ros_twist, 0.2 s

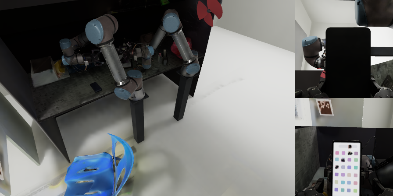R 225 350 288, 29 96 0, 0 0 100, 88. L 263 412 285, -29 -96 -4, 0 4 -100, 80. Camera -885 761 917, 61 -40 -69, -55 -84 0

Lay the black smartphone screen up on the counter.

right_twist: {linear: {x: 0.003, y: 0.004, z: 0.001}, angular: {x: 0.00, y: 0.00, z: 0.00}}
right_gripper: {position: 0.088}
left_twist: {linear: {x: 0.005, y: -0.004, z: 0.000}, angular: {x: -0.01, y: 0.01, z: 0.02}}
left_gripper: {position: 0.069}
